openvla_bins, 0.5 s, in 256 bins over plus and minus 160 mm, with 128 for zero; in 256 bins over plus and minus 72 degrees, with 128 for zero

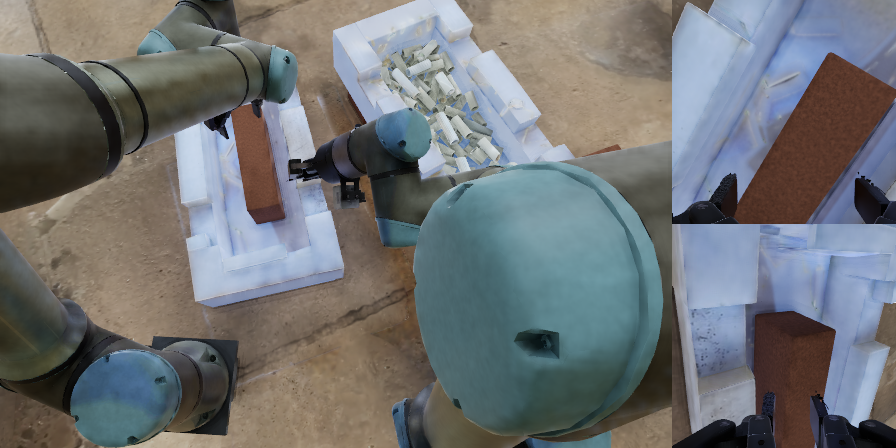R -75 -101 789, -58 8 81, -81 8 -58, 29. L -211 -220 853, -3 47 88, 73 -60 34, 85. Camera 925, -2 -31 -95

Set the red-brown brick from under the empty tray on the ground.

141 124 142 140 113 71 56 134 144 121 139 144 158 248
